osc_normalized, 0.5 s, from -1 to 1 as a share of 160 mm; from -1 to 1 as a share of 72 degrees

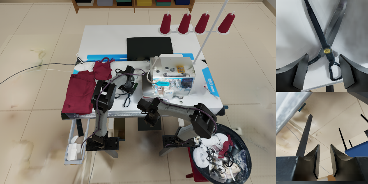R 109 -62 56, 8 -8 -99, -64 -77 1, 24. L 376 87 20, 22 -13 -97, -51 -86 0, 69. Camera -179 42 971, 51 -3 -86, -4 -100 2

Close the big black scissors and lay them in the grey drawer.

[0.000, 0.000, 0.000, 0.000, 0.000, 0.000, 0.45, 0.003, 0.000, 0.001, 0.000, 0.000, 0.000, -0.61]
